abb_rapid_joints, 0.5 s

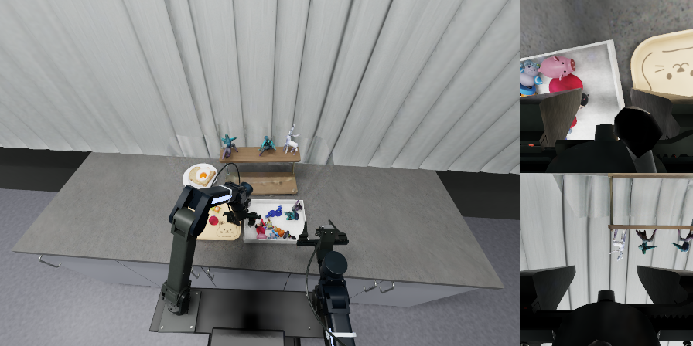R joints 1 4 3 -3 -1 0, 244 -236 276, 100 3 -6, -3 100 -1, 84. L joints -28 122 79 -47 9 -15, 321 48 80, -12 -15 -98, 19 97 -17, 53. Camera -107 -34 987, 63 2 -77, 2 -100 0
T_ROB_R: MoveAbsJ [1.4,4.3,2.9,-2.8,-1.3,0.0], vmax, fine, tool0;
T_ROB_R: g_MoveTo 83.8;
T_ROB_L: MoveAbsJ [-27.9,122.4,79.4,-46.6,9.4,-14.6], vmax, fine, tool0;
T_ROB_L: g_MoveTo 53.5;

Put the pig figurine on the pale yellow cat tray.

T_ROB_L: MoveAbsJ [-33.6,123.5,79.6,-43.6,11.5,-23.6], vmax, fine, tool0;
T_ROB_L: g_MoveTo 60.2;
